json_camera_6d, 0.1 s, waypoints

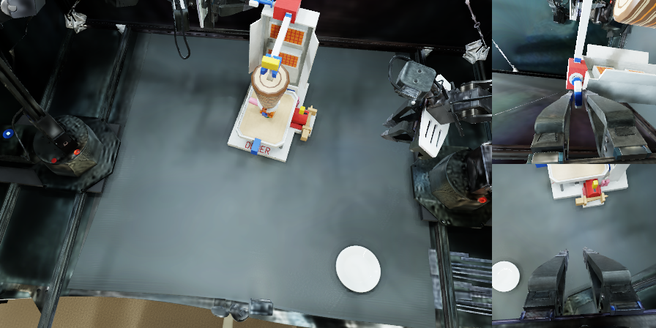R 279 -67 668, -49 11 87, 41 -84 34, 19. L 15 -330 677, 96 27 -10, -6 52 85, 9. Camera 802, 1 -38 -93
{"right": {"position": [0.279, -0.067, 0.668], "rotation": [-0.769, -0.525, -0.365, 0.413, -0.844, 0.343], "gripper": 0.019}, "left": {"position": [0.015, -0.330, 0.677], "rotation": [-0.285, 0.809, -0.514, -0.061, 0.520, 0.852], "gripper": 0.009}}

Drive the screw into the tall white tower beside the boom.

{"right": {"position": [0.279, -0.068, 0.668], "rotation": [-0.767, -0.529, -0.364, 0.416, -0.841, 0.347], "gripper": 0.020}, "left": {"position": [0.013, -0.330, 0.678], "rotation": [-0.291, 0.884, -0.366, -0.013, 0.379, 0.925], "gripper": 0.000}}
